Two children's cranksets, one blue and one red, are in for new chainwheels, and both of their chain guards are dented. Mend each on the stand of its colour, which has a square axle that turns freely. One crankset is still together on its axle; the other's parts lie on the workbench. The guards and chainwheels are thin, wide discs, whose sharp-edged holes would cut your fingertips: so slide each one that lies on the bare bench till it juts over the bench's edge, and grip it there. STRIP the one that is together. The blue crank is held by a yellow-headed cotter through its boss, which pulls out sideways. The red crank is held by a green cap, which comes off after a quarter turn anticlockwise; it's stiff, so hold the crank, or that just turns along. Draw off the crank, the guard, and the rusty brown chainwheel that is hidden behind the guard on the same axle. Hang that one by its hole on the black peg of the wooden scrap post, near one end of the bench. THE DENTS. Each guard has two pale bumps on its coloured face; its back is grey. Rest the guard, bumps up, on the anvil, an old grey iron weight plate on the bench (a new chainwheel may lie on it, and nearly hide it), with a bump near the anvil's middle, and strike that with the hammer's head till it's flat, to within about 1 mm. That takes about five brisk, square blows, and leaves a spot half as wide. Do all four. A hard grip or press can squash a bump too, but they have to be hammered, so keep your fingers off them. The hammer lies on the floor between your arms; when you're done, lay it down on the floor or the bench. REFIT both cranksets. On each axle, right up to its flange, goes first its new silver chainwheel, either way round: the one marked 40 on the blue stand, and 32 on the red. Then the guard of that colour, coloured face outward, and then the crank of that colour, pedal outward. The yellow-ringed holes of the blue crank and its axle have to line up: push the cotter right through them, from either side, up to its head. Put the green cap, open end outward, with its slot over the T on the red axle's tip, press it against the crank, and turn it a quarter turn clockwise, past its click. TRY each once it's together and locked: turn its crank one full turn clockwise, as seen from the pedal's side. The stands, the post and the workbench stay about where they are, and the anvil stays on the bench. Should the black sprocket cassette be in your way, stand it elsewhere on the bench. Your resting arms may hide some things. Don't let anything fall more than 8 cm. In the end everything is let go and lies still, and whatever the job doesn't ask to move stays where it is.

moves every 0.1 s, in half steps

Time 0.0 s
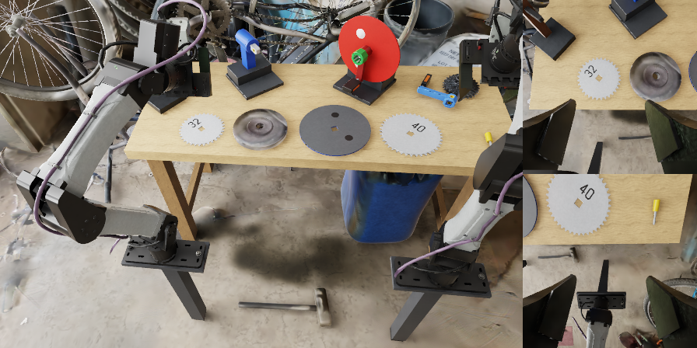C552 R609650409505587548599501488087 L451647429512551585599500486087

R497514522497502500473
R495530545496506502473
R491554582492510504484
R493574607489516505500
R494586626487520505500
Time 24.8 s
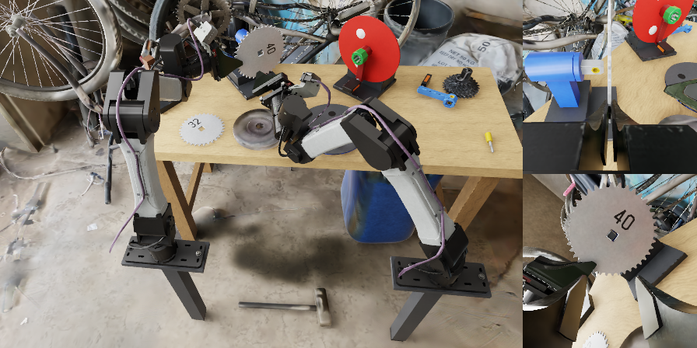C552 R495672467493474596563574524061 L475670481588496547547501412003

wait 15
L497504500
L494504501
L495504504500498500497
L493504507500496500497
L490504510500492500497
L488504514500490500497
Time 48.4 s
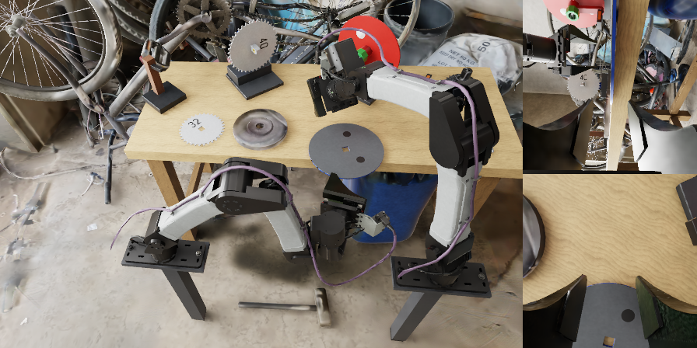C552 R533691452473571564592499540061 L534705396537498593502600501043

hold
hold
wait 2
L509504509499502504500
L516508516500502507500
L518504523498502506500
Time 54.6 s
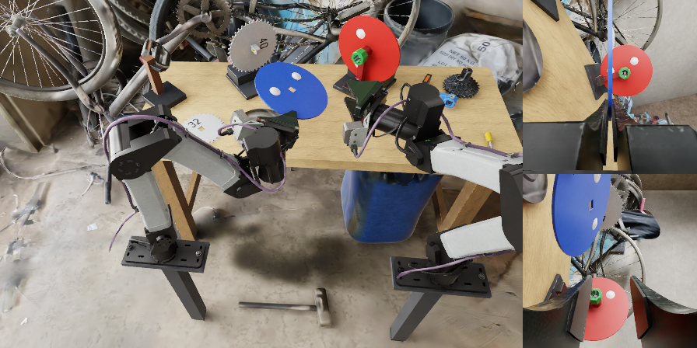C552 R539658428420503560497400501047 L507666425508495600531405492004

R502488497 L522410501486518434497
R501492498 L546424491487522449497
L553436481489524460497
L534450483491518471497
L516456487496510478497
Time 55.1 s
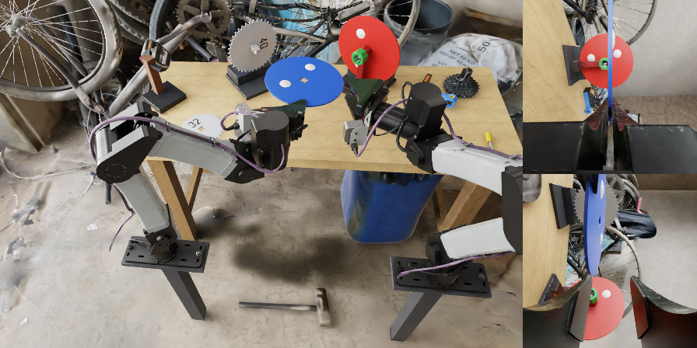C552 R539656428421502561498400499047 L513660426516501599511401499004

R501504498 L505458489499506480497
L501452488501504481497
R500504500 L500448490504504481497
R500506500 L500446490504504481497
R500506500 L499446492505502482497
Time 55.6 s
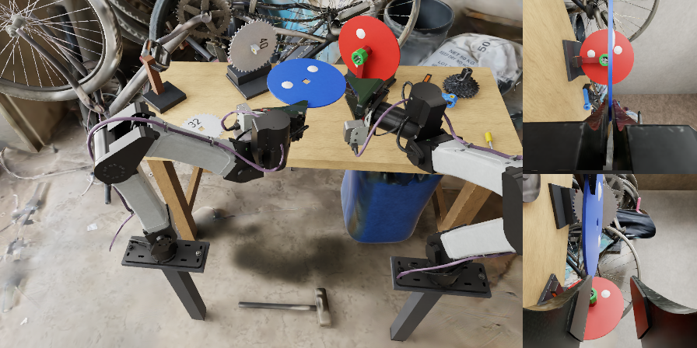C552 R539656428421501561498400499047 L514659425518501598508400500004

R500506500 L498458496503500485497
R500506500 L498476499501500491497
R500506500 L499492502
R500506500
R500506500
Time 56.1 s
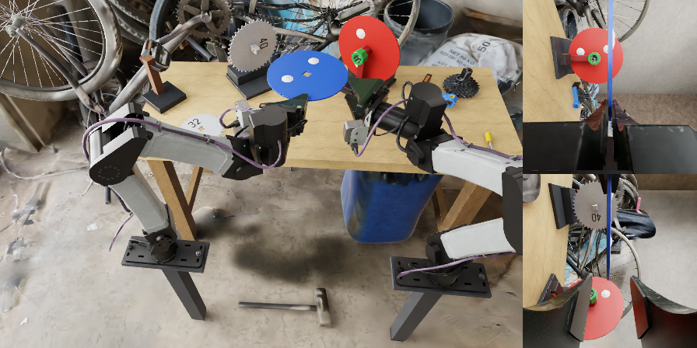C552 R539656428421501561498400499047 L514654424519499598503400499004

R500506500
R500506500
R498504499
R498504499
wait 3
R495498511503502502500
R488492521505504503500
R482496526502504504500
R476494527
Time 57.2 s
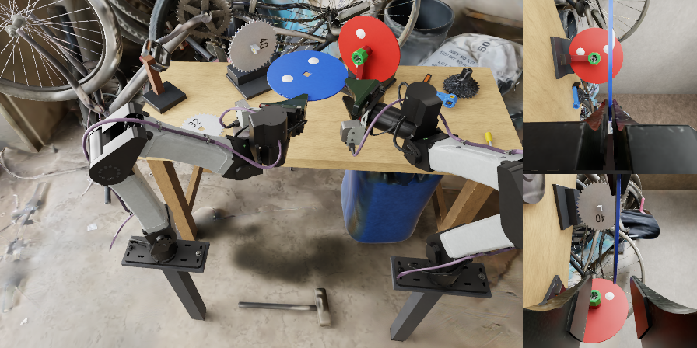C552 R538658429420503561497400501047 L514654424519499598503400499004

R475488522503502502500
R475486519
R482486514
R490490510
R497492510
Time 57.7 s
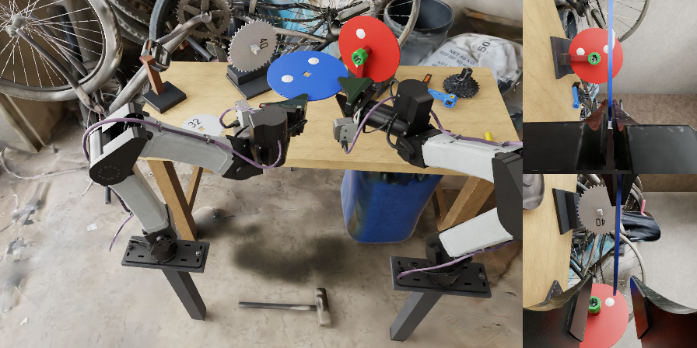C552 R534658431420503560497400501047 L514654424519499598503400499004

R497490508
R497490508
R497490508
R497490508
R498490506
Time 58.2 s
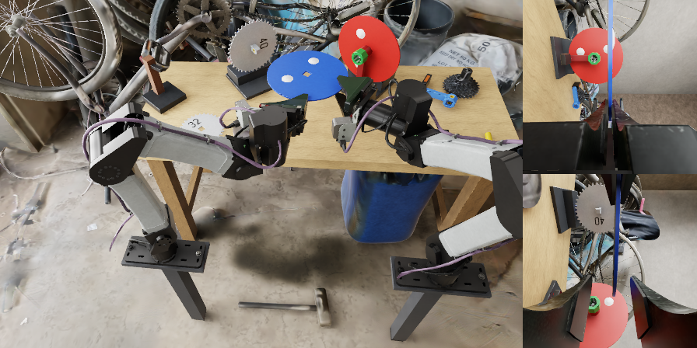C552 R534658432421502561497400500047 L514654424519499598503400499004

R499492502
R500496500
hold
hold
hold
hold
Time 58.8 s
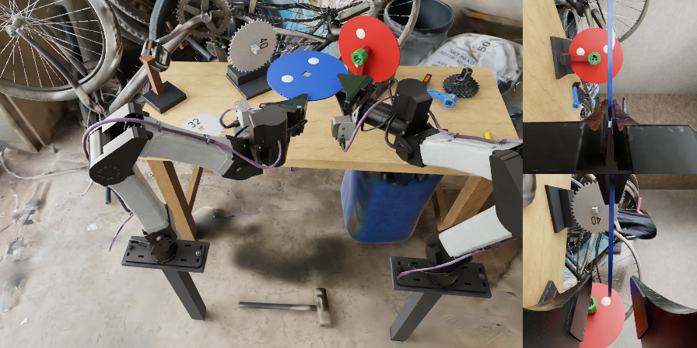C552 R534656432421501561498400499047 L514654424519499598503400499004

R500502500497498500460
R500502500497498500460
R500502500497498500471
R498502499497498500495
hold
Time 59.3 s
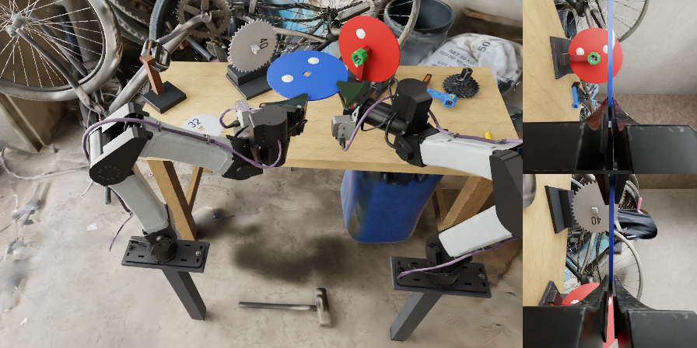C552 R534656432421501561498400499004 L514654424519499598502400499004

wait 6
L500502500502500501518
L500502500502500501518
L500502500500500500515
R500492500 L500506500
R500492500 L500506500
R498490499 L500506500
R498492499 L500506500
R498492499 L497506483
R500492500 L495506469
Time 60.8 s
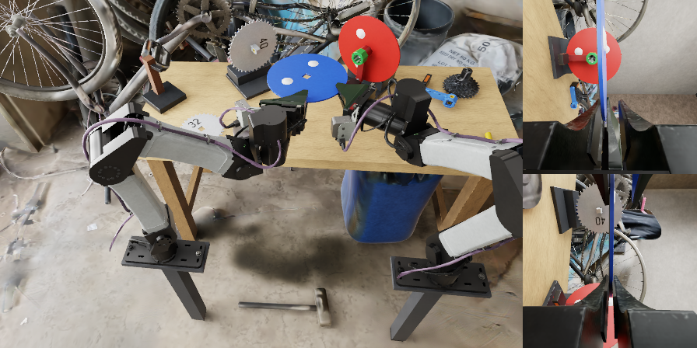C552 R534658432421503561497400502004 L514653424519499598501400499021

R498492499 L490506459
R500492500 L485508455
R502496501 L484514471
R503500502 L485516487498496506500
R505500503 L486518495498496506500
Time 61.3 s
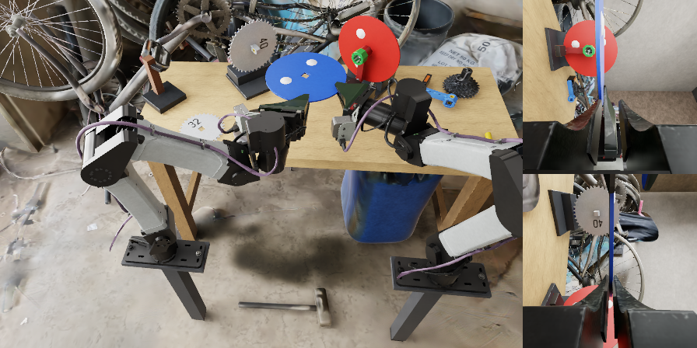C552 R533657432420502560498400500004 L514652418521498598499400498021

R503500502 L488522496497496508500
L491524496497498508500
L491524496497498508500
L493526495499498509500
L497522498497498508500
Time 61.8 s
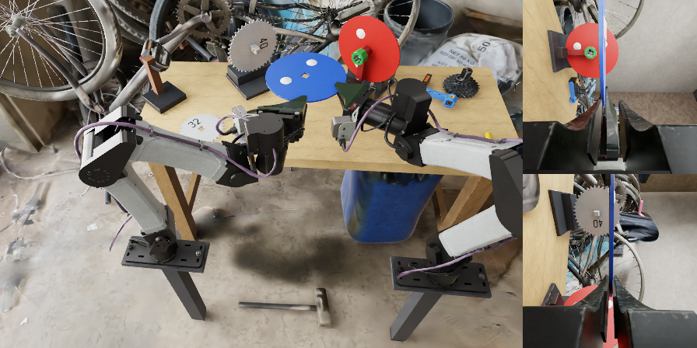C552 R533657432420502560498400500004 L512653417519498598500400498021

L498516499498500506500
L500510500
L500506500
hold
hold
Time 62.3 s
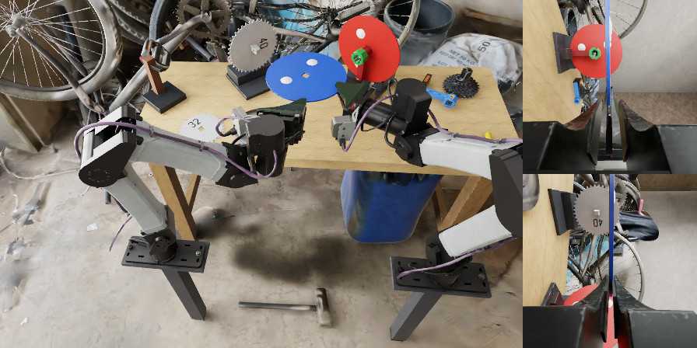C552 R533657432420502560498400500004 L512654417519500598503400499021

hold
hold
hold
L494510474503506507540
L487520449507510515540
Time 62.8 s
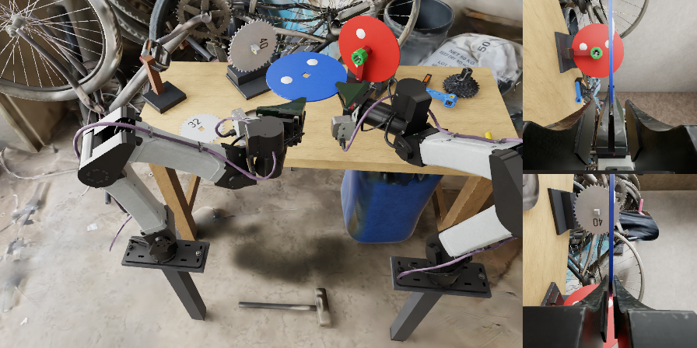C552 R533657432420502560498400500004 L512656415521500598505400499048

L485556428512522531528
L485576424517530542505
L498600440519536553500
L516606453520544555500
L536608459518550557500
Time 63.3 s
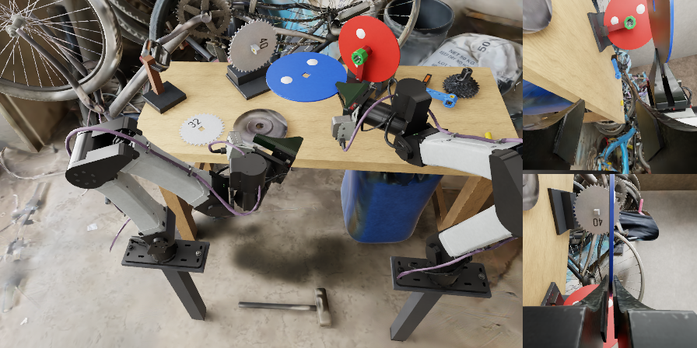C552 R533657432420502560498400500004 L508678403539505592536407489064

L549620459516556560500
L553628457514558564500
L551626455512560562500
L546628459512560560500
L542632458512562560500
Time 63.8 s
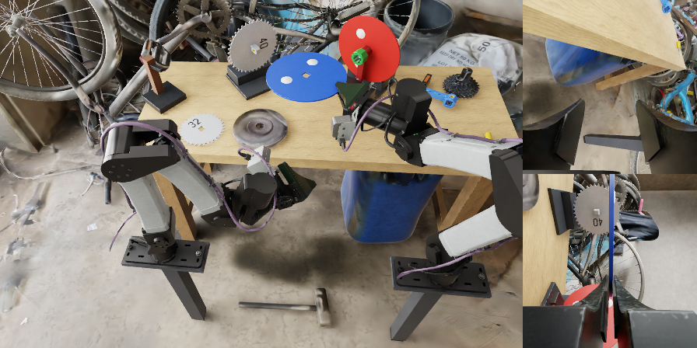C552 R533657432420502560498400500004 L515706394562526574566432468064

L537638455510564559500
L538636453511566557500
L543634452509566553500
L550630454510568549500
L550636454510570549500
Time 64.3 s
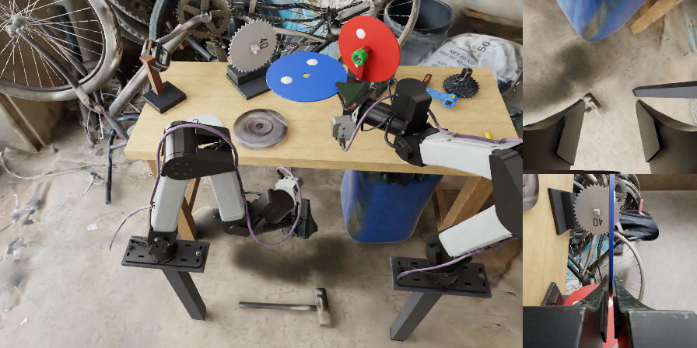C552 R533657432420502560498400500004 L518738384569554548571463441064

L539648452509570550500
L529660452509572553500
L519670449508572555500
L508678447507574559500
L501680447507574559500
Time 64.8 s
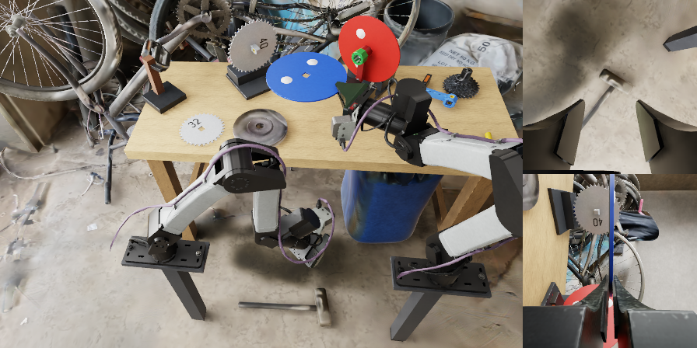C552 R533657432420502560498400500004 L524769377561575525552486416064

L493684441504574559500
L483688437503576561500
L472690439503574566500
L462688443503574566500
L453666452501566562500
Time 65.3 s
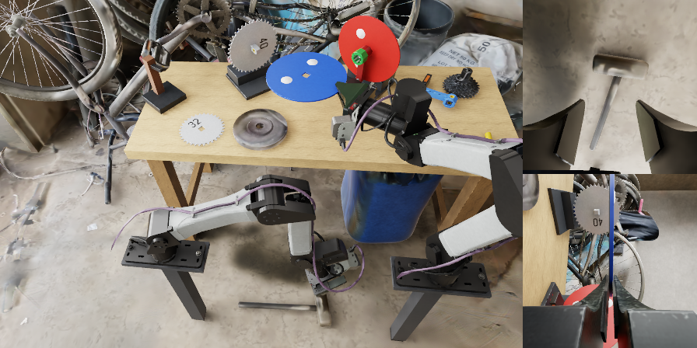C552 R533657432420502560498400500004 L530801367541591506516500401064

L442646461501558557500
L435614474498544548500
L437590482498534538500
L439572489498522528500
L445568491498516520500
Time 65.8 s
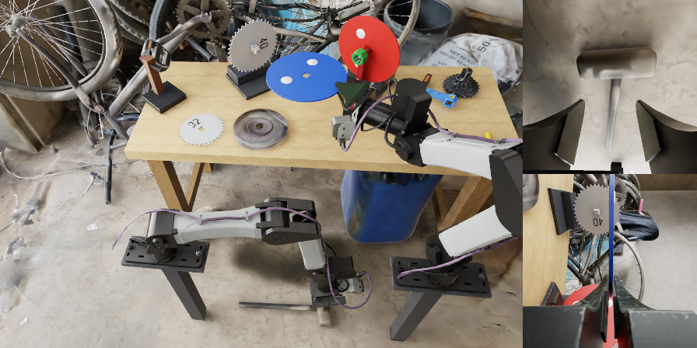C552 R533657432420502560498400500004 L528817363526597501497502400064

L453556491496512517500
L455544490497510515500
L460534491496510512500
L467530491497508510500
L467530491496508509500
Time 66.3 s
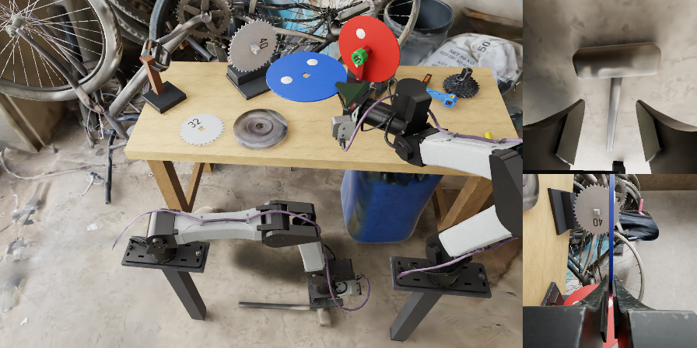C552 R533657432420502561498400500004 L526820363523597501495502400064

L467530491496508509500
L467528491496506509500
L473520493497504508500
L488508496
L504498498
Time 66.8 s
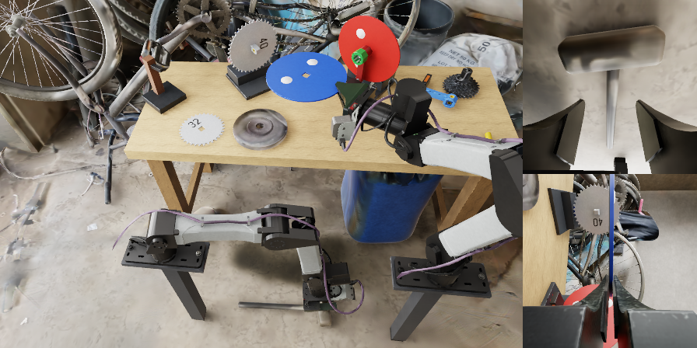C552 R533657432420502561498400500004 L521824362518598498492500400064

L510496500
L509496501
L504496501
L504498501
L504498501
L503498502
L502498501
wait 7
L497502500
L494506501501502498500
L492512501
L489514502
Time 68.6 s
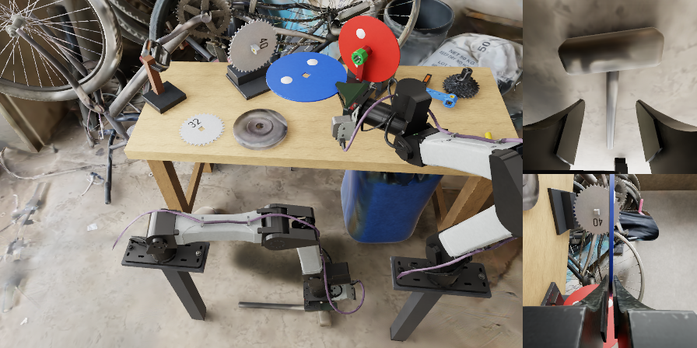C552 R533657432420502561498400500004 L521823362518598498492499400064

L486518502
L482522502
L479526502
L474528502
L472532502
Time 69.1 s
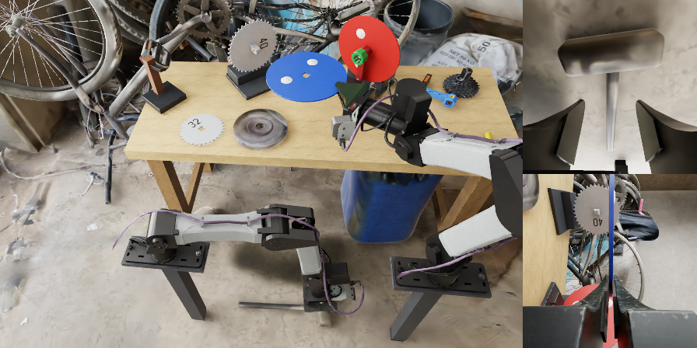C552 R533657432420502561498400500004 L521824362519598498492499400064

L472534502
L474534502
L480530503
L488528504
L495528504
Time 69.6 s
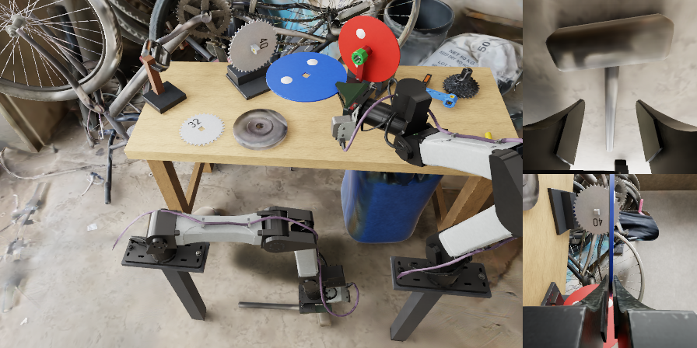C552 R533657432420502561498400500004 L517828362517599498492499400064

L502530504
L503528502
L502528504
L500528503
L500530503
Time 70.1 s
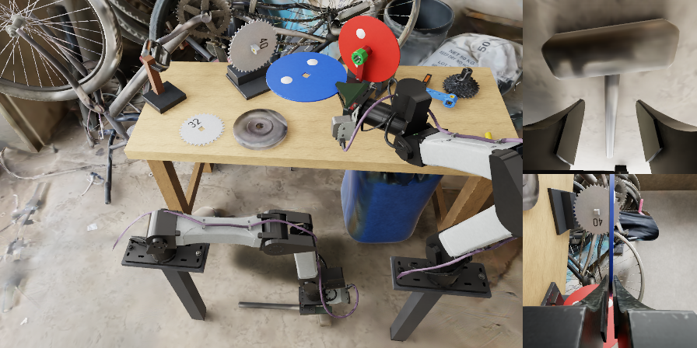C552 R533657432420502561498400500004 L518831362518598498492499400064

L498526503
L495526504
L495528504
L498530503
L493528503
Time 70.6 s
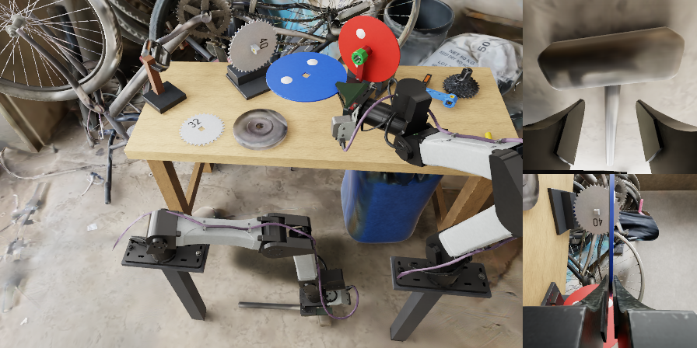C552 R533657432420502561498400500004 L519834362519598498492500400064

L490526503
L490528503
L490528503
L488528504
L483526503
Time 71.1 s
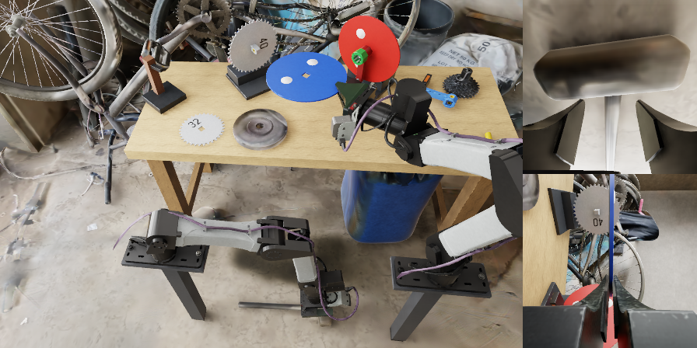C552 R533657432420502561498400500004 L520837362521598498492500400064

L485526504
L483524503
L483524503
L480522503501502506500
L480518503501502506500
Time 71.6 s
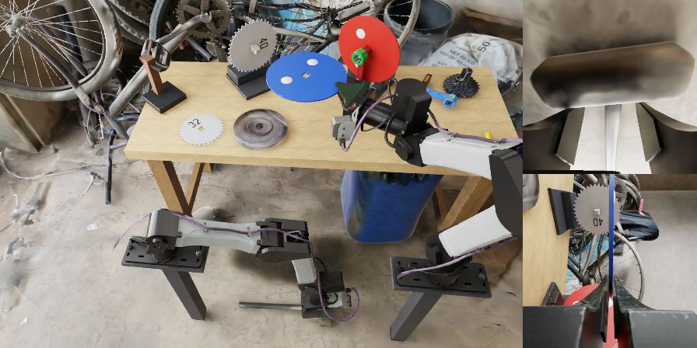C552 R533657432420502561498400500004 L521839362522598498492500400064

L479516502501502506500
L476516503501502506500
L476516503501502506500
L476516503501502506500
L478516504
L500500500500500500500
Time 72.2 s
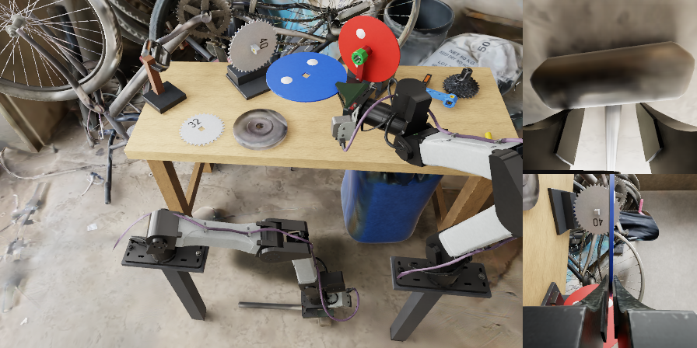C552 R533657432420502561498400500004 L521839362521598498491500400064

hold
hold
hold
L500500500500500500460
L498500499500500500460
L500500500500500500460
